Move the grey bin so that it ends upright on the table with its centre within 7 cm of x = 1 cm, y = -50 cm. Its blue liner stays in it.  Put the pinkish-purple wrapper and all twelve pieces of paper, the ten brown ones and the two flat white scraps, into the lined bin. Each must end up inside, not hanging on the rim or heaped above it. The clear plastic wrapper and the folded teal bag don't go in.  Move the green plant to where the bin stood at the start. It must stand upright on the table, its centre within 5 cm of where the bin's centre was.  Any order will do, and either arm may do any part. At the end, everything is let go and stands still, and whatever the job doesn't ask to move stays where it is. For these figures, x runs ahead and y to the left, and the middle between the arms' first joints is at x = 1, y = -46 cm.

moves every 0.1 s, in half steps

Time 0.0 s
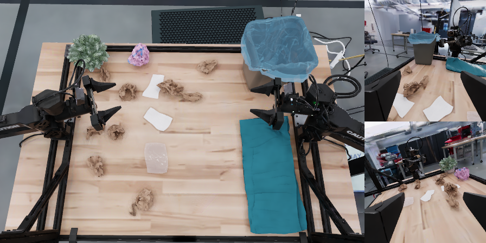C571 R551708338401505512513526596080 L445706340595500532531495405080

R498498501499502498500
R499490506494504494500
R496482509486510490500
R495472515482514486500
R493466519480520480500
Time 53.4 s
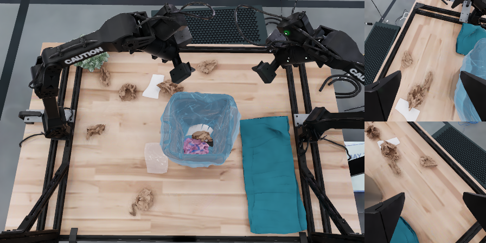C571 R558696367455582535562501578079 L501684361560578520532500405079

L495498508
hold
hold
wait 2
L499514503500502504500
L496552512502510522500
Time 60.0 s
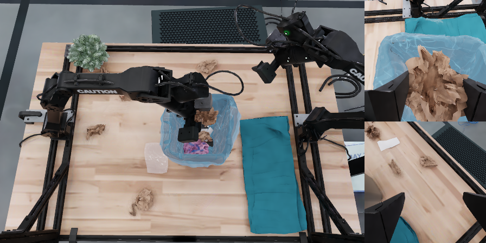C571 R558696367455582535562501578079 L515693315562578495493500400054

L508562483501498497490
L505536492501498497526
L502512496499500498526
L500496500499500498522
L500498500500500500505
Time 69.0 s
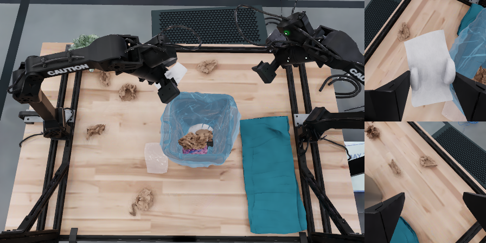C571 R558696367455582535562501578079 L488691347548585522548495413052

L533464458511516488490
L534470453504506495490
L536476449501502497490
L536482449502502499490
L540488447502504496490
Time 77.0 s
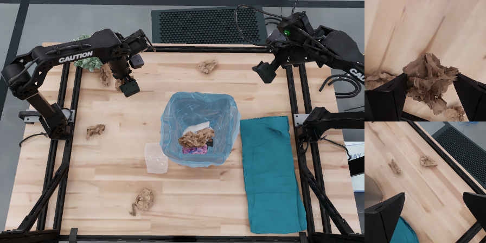C571 R558696367455582535562501578079 L446731362503600501546499411056

L566420451506518475490
L564418452504518476490
L564418452505518478490
L563418451507518477490
L565420450506518475490
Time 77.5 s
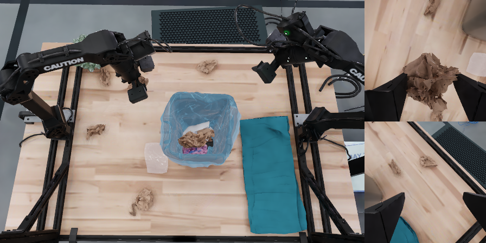C571 R558696367455582535562501578079 L462711350523597503531496405056

L564418452506520475490
L564418452504520476490
L566422451506520475490
L563438453505518478490
L557452459505516478490
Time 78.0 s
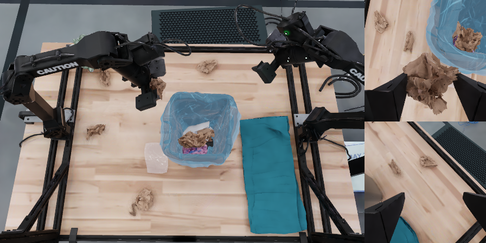C571 R558696367455582535562501578079 L479693338543590501513495401056

L555466463504512483490
L555474463503508489490
L556480462502506492490
L558486461502506492490
L558492461502506492490
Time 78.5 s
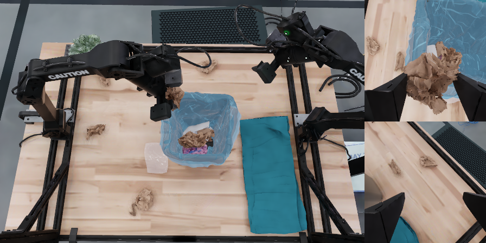C571 R558696367455582535562501578079 L492688330550586500506496400056

L558496461502506492490
L559502463503508489490
L559506463501508487490
L554520466503508489490
L550532466503508489490
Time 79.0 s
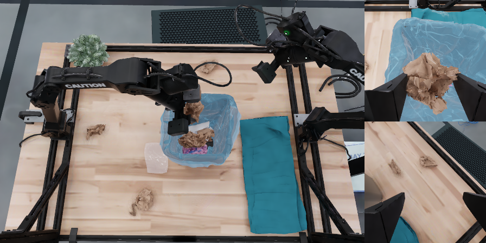C571 R558696367455582535562501578079 L506690320558582498499498400056

L538548474503510489490
L530560481503508489490
L515538490501506494525
L505512497501502497525
L500494500501500497522
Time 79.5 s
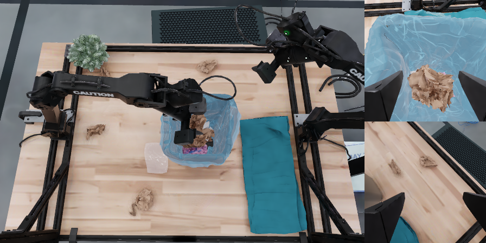C571 R558696367455582535562501578079 L512700316563578496494500400076

L500498500500500500506
hold
hold
hold
L499466510
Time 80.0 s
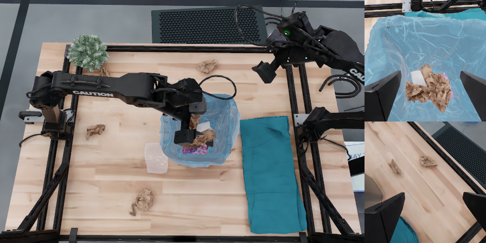C571 R558696367455582535562501578079 L512699316563578496494500400079

L497432518499498498500
L497422544500490493500
L498436560501482487500
L500448575501478487500
L499444577501480487500
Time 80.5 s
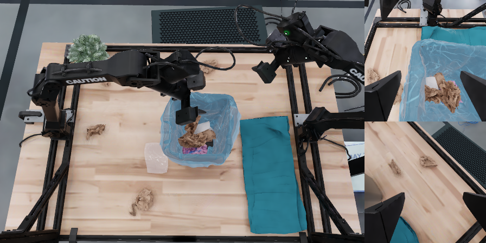C571 R558696367455582535562501578079 L512682330568573504506501400079

L497442578500480488500
L497444578500482488500
L498466546500490493500
L501490516
L502500496
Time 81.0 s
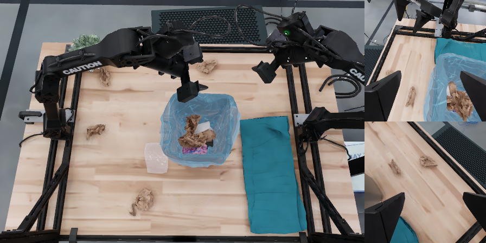C571 R558696367455582535562501578079 L512674342572568511515500401079

hold
hold
hold
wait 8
L508524521499498503500
L525584574500492514500
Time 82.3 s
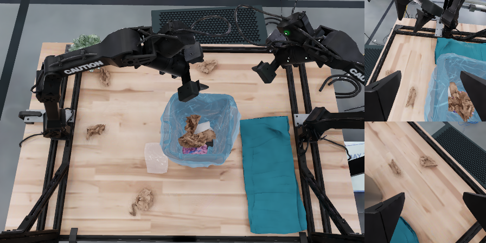C571 R558696367455582535562501578079 L513677345571569512517500401079

L534662644498486527500
L521720690496484535500
L489738701492482536500
L466706668489486528500
L466638607492490517500
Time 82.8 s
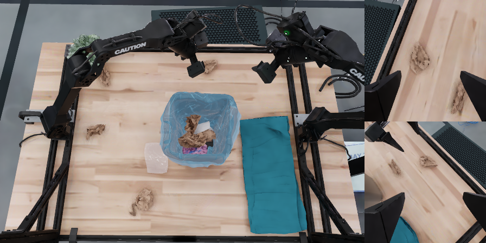C571 R558696367455582535562501578079 L511727387548586515530500405079

L483558541495496508500
L499510506
L502496499
hold
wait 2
L513524506
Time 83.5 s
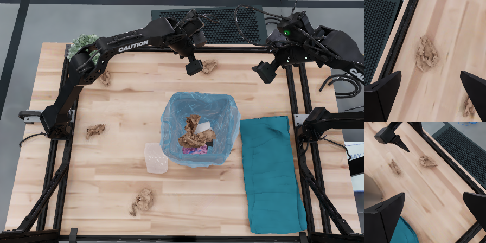C571 R558696367455582535562501578079 L510731390547587515530500405079

L526548512
L533558515
L533558515
L533554515
L534554512502500499500
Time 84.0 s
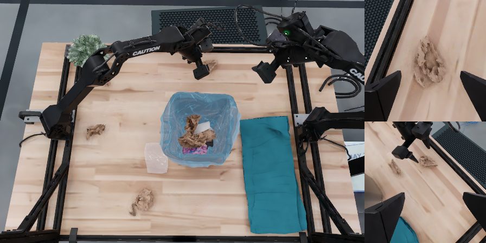C571 R558696367455582535562501578079 L518746393547587514530499405079

L530550510
L529548508
L516526507500500500460
L504508502500500500460
L500498500500500500460
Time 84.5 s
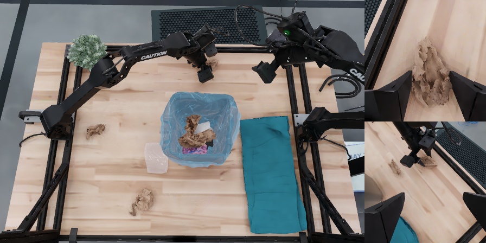C571 R559696367455582535562501578079 L522753394547587514530500405043

L500500500500500500460
L501500502502500499464
L500500500500500500465
L500500500500500500465
L500498500500500500465
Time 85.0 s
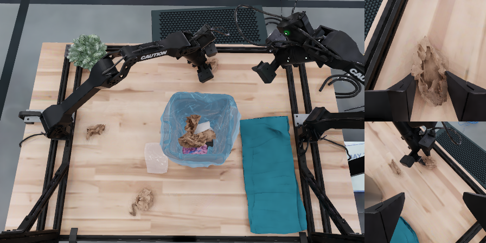C571 R559696367455582535562501578079 L522753394547587514530500405036

L480470494
L461436487
L451414486
L450410484
L469450489
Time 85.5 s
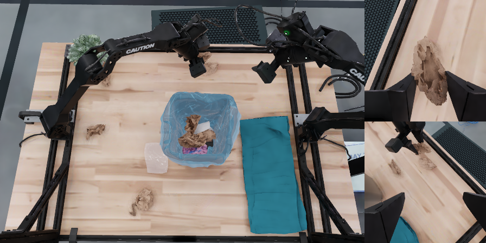C571 R559696367455582535562501578079 L514738392547587515530500405036

L489484497
hold
hold
hold
hold
L501468468501504497490
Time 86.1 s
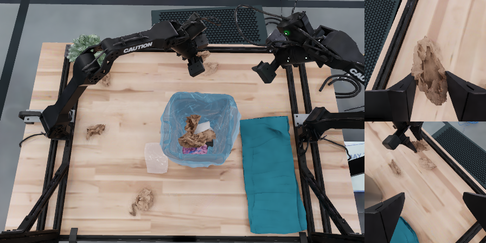C571 R559696367455582535562501578079 L512735391547587515530500405036

L500440436500510496490
L499422420501512494490
L499420420501512494490
L496424422500512496490
L498422421500512496490
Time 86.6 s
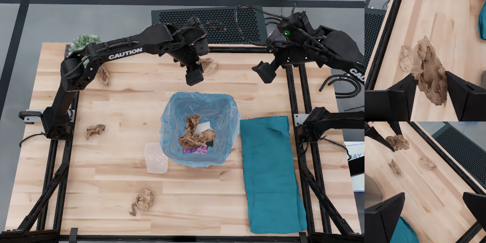C571 R559696367455582535562501578079 L512717372552585510519499402036

L499422423501512494490
L499422423500512493490
L498422421500512493490
L498420421501510494490
L496434427501510494490
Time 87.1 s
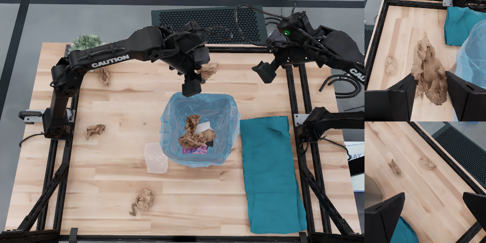C571 R559696367455582535562501578079 L512697352557582505509499400036

L497448431501512494490
L499462434500510496490
L497470436501506497490
L497480436501504497490
L498486433
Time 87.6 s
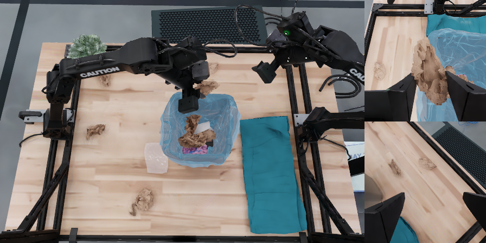C571 R559696367455582535562501578079 L512689335560580501502500400036

L498494433499504498490
L496496434501504497490
L496504434501506497490
L497506436501506497490
L498518437499506498490
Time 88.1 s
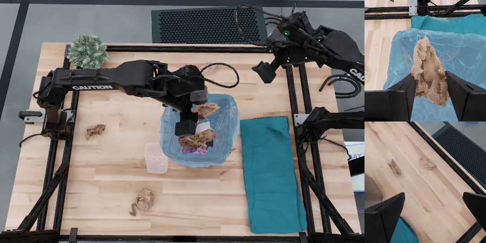C571 R559696367455582535562501578079 L511690318561579498497500400036

L498530440498506497490
L500546455500504496490
L500554467501506497490
L500536486502504499526
L501512494500500500526
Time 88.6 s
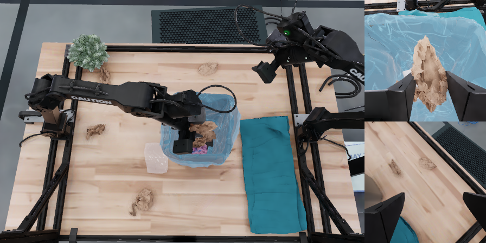C571 R559696367455582535562501578079 L511700310562578496494500400037

L500498500499498498523
L499496498499500498506
hold
hold
hold
